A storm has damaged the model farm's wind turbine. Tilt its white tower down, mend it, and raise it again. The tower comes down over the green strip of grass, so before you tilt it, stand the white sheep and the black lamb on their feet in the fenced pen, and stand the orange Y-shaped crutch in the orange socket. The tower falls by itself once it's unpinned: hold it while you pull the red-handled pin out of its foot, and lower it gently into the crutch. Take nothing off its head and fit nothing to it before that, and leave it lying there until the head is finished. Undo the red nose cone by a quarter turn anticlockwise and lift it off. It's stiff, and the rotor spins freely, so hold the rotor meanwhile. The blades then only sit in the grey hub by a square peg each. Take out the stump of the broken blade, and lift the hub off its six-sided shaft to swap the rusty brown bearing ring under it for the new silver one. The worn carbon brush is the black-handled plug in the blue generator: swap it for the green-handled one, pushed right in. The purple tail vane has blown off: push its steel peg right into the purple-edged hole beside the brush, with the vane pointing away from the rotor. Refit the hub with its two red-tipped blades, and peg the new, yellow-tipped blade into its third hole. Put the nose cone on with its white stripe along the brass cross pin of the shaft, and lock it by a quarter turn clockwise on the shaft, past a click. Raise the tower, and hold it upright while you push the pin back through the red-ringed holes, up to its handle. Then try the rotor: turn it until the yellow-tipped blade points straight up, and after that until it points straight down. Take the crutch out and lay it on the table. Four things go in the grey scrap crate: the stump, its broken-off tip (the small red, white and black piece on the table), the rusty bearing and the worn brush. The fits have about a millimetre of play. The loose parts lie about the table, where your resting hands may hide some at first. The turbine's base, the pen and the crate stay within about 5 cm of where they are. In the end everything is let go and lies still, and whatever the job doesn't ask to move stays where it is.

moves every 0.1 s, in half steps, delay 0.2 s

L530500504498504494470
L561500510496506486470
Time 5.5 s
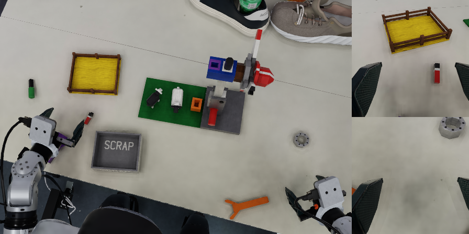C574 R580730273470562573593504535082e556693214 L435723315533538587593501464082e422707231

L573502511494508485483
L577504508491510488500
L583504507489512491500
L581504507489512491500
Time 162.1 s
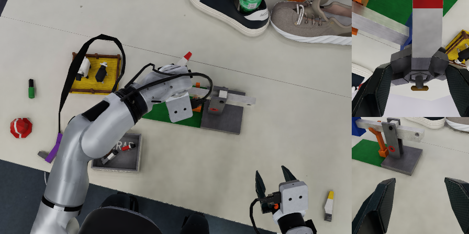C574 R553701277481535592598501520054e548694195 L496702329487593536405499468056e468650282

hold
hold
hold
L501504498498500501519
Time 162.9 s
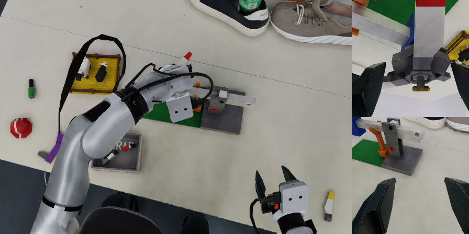C574 R553701277481535592598501520054e548694195 L497703329487593535405499469073e468651282

hold
hold
L500488500
L501478496
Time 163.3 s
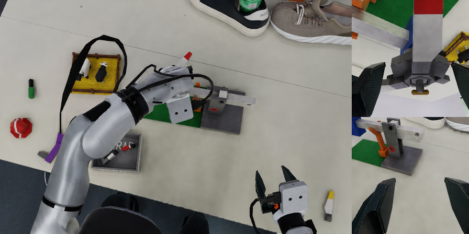C574 R553701277481535592598501520054e548694195 L496703329486593535405498469074e468650282

L503458489
L505446482
L497440482500500492500
L486440487502500485500
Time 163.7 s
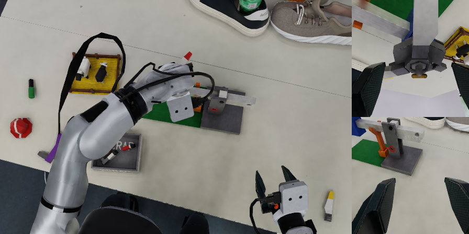C574 R553701277481535592598501520054e548694195 L497697328486592537405499468074e467647281

L467458494507498473461
L463480500511500466461
L457498501515500463476
L459506503515502465495
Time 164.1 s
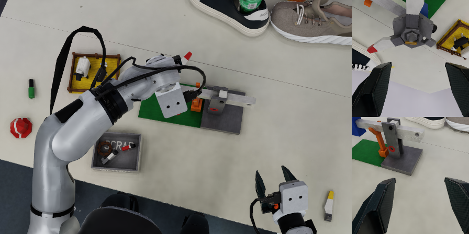C574 R553701277481535592598501520054e548694195 L493686328498592540407513466050e458640279

L461512502517502464500
L465514501517500464500
L468520498518500466500e431514481
L473522499519502464500
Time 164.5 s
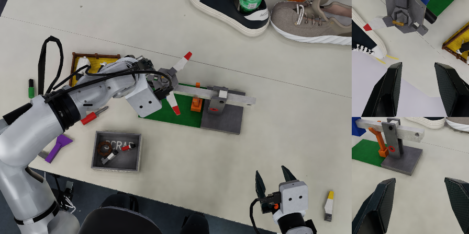C574 R553701277481535592598501520054e548694195 L484685329519585549414539466036e440637276

L477528498519502464500
L481532497519502464500
L486536495517502464500
L490536494519502462500
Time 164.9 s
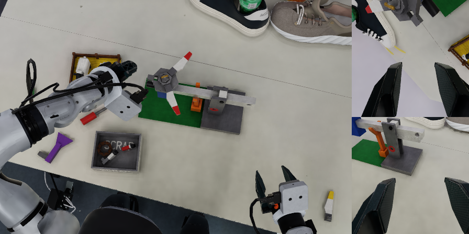C574 R553701277481535592598501520054e548694195 L477688330537572559429563469036e427641273

L496538493519502462500
L502538491521502461500
L509538489521502461500e486546510
L513536488520502459500e495548518
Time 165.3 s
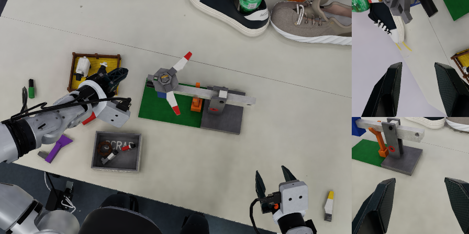C574 R553701277481535592598501520054e548694195 L473695330551555567447581474036e420649271

L526524489524502458500
L531518494525502456500
L533522491520500459500
L528518495517496464500
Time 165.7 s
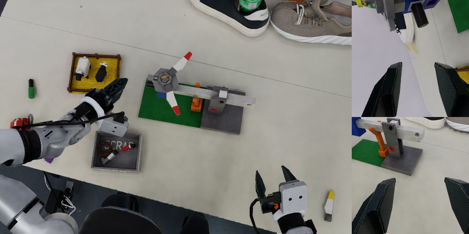C574 R553701277481535592598501520054e548694195 L474704328561535572467593483036e420657274

L528510495514498469500
L519504495509498479500
L515502496506498484500
L519504493504500484500
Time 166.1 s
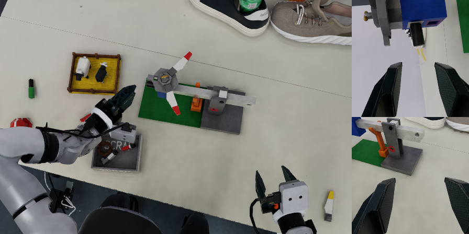C574 R553701277481535592598501520054e548694195 L479708327564516575485599492036e425666280

L520510490504500484500
L518508491504500484500
L516508491505500486500
L517506493505500486500
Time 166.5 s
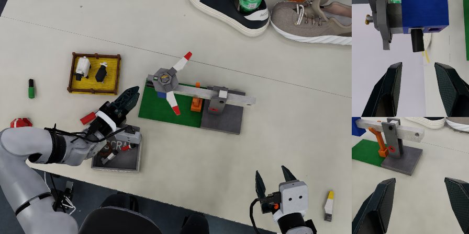C574 R553701277481535592598501520054e548694195 L481710327565508576493600496036e427670281

L514506492501500489500
L511502493500500492500
L507500494
L506502492
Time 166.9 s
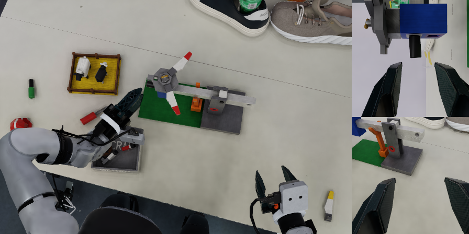C574 R553701277481535592598501520054e548694195 L483711327564502577498600499036e429673282

L506502492
L506502492
L506502492
L505502495
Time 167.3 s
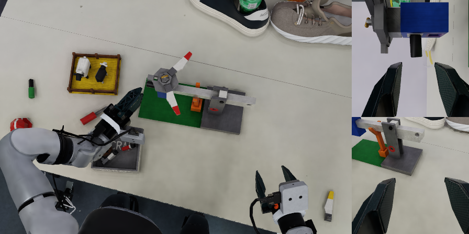C574 R553701277481535592598501520054e548694195 L483711327564501577499600499036e429674282

L503500497
hold
hold
hold
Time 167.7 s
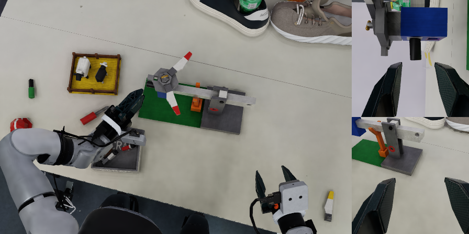C574 R553701277481535592598501520054e548694195 L483711326564501577500600498036e429674282

hold
L513498519499502498500
L527496538498504494500
L522496535
L520494534
L522496534
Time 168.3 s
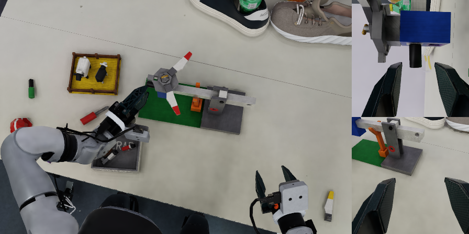C574 R553701277481535592598501520054e548694195 L486711329566501575501600498036e431675283

L518496528
L505494517
L500494508
L501496504
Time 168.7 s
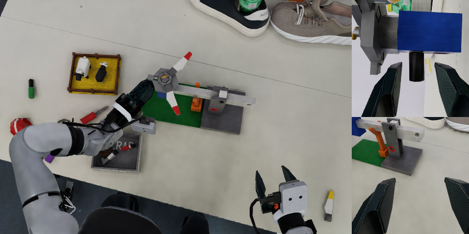C574 R553701277481535592598501520054e548694195 L490711333566501575502600497036e434676284

L501496504
L501496504500500500471
L501496502500500500471
L501498502500500500485
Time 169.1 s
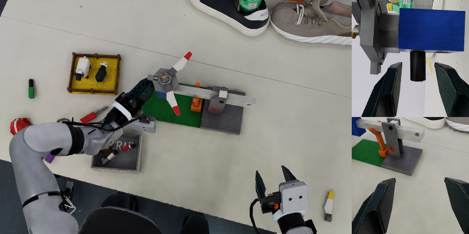C574 R553701277481535592598501520054e548694195 L490711334566501575502600497029e434676284

L500500500500500500494
L500500500500500500494
L500500500500500500494
L490500503
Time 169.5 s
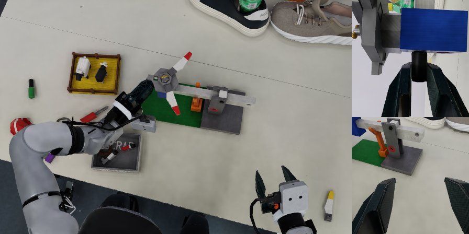C574 R553701277481535592598501520054e548694195 L490710334566501575502600497014e434675284

L480500503
L480500503
L474500505
L471502508
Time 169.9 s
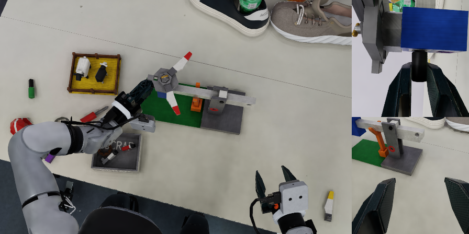C574 R553701277481535592598501520054e548694195 L489710334567501575504600495014e433675284

L478502504
L476500504
L476500504
L476502504
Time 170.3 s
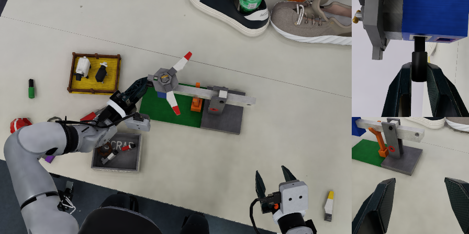C574 R553701277481535592598501520054e548694195 L486710335566501575504600495014e432675283

L487504499
L491506498
L495504497
L495504497
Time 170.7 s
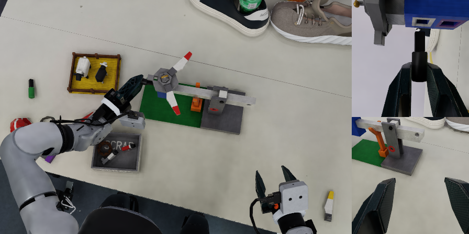C574 R553701277481535592598501520054e548694195 L483710336565500576503600496014e430674283

L497504497
L497504497
L497504497
L498504499
hold
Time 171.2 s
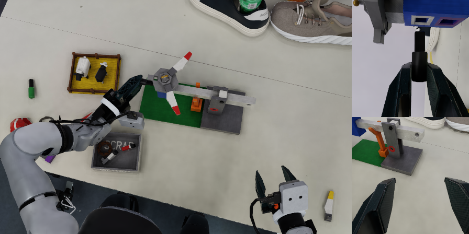C574 R553701277481535592598501520054e548694195 L482710336566501576503600497014e430674283

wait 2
L487492499503508512490
L475484500504518522490
L470482496504526530490
L474488488503532532490
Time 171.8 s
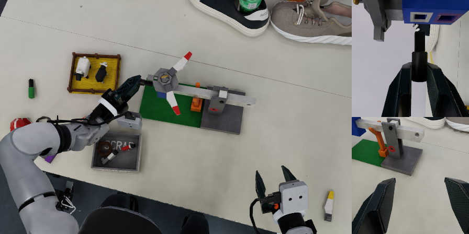C574 R553701277481535592598501520054e548694195 L480709336567502574499600498014e429673282

L472494483503532534490
L471496479503532534490
L472500472502532537490
L471500470502532537490
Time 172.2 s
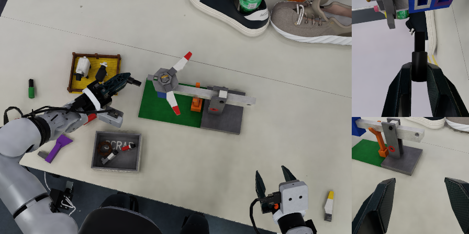C574 R553701277481535592598501520054e548694195 L475705335578513562480598504014e424665279

L474504466502530537490
L476508463502530537490
L477510461504530536490
L478512458504530536490
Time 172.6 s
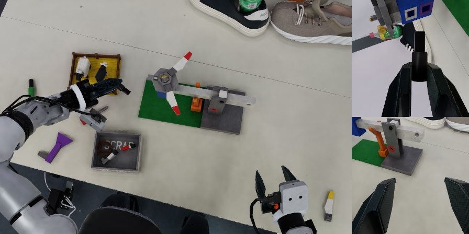C574 R553701277481535592598501520054e548694195 L471704329584528546462592513014e421660276

L480512456504530536490
L483514451504530536490
L486518448502530537490e484494479
L488520447502530537490e484496479
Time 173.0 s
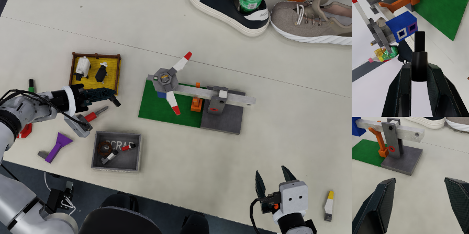C574 R553701277481535592598501520054e548694195 L467704322584545532447581525014e419656273

L497516449506532536490
L501512452507534535490
L501516452507532535490
L501520450506532536490
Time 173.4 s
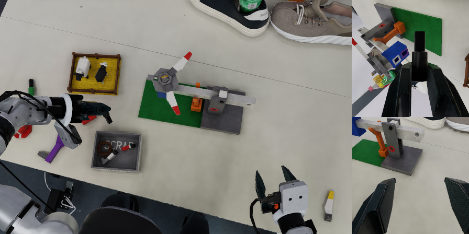C574 R553701277481535592598501520054e548694195 L464708313576562518436567537014e416654269

L505522449506530536490
L507522450506530536490
L512522453505532534490
L515524455505532534490
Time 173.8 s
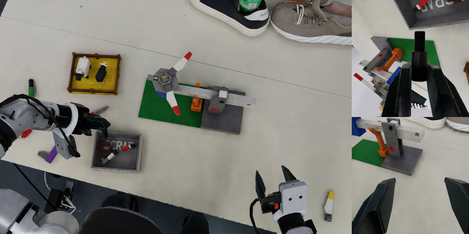C574 R553701277481535592598501520054e548694195 L464711304564576508432551552014e416653268

L518526460506532536490
L521526461506530536490
L524526465505530534490
L530524465505528532490
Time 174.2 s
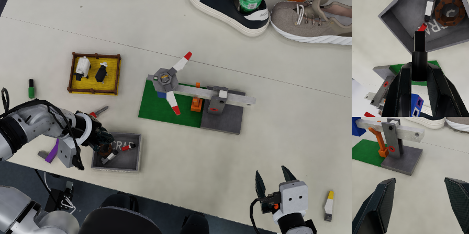C574 R553701277481535592598501520054e548694195 L466716297546589500434534567014e419651270

L532524473504528530490
L533522477504526530490
L527528486504518522490
L518532491501508512490
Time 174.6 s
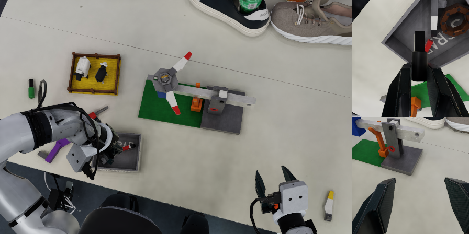C574 R553701277481535592598501520054e548694195 L470721291526597496444518581014e427648277

L512530497500504506490
L512524499502504506490
L508514500
L504512501
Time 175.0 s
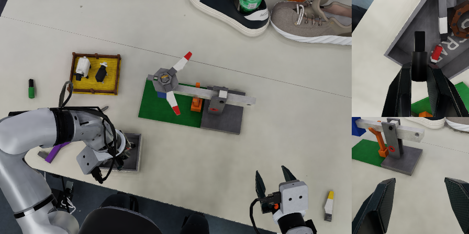C574 R553701277481535592598501520054e548694195 L473726289516599495449513585014e435649282

L504514501
L502518499
L502516501
L501516504
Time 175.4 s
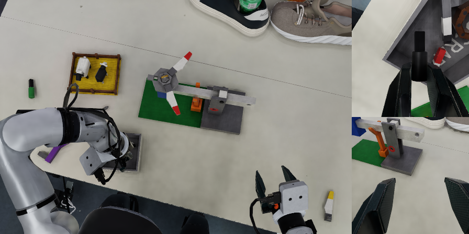C574 R553701277481535592598501520054e548694195 L474729289515599495450512586014e437651283

L501512502
L501508502
hold
hold
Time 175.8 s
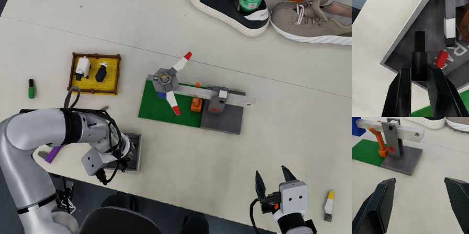C574 R553701277481535592598501520054e548694195 L474731289516599495450512586014e437652284

hold
hold
hold
hold
hold
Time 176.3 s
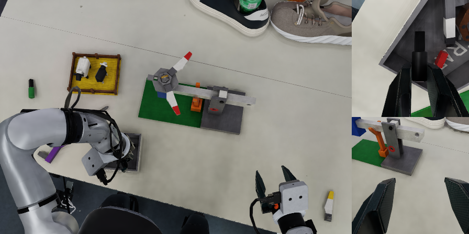C574 R553701277481535592598501520054e548694195 L474731289516599496450512586014e437652284

hold
L500500500500500500520
L500500500500500500520
L500500500500500500514
hold
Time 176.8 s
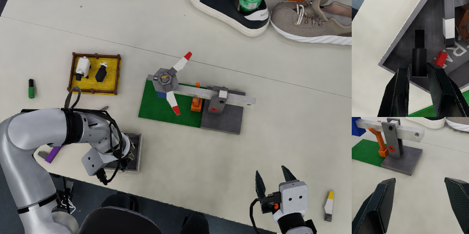C574 R553701277481535592598501520054e548694195 L474731289515599496450511586025e437652284

hold
hold
hold
L498488501
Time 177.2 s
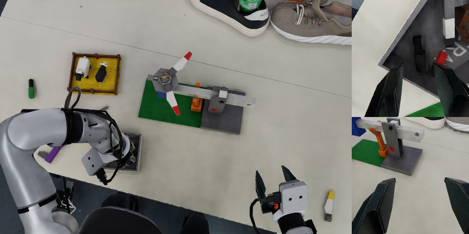C574 R553701277481535592598501520054e548694195 L474731289515599496450511586033e437652284

L496476501
L492452502
L491436496
L508438490492494492500
L526448481485488483500
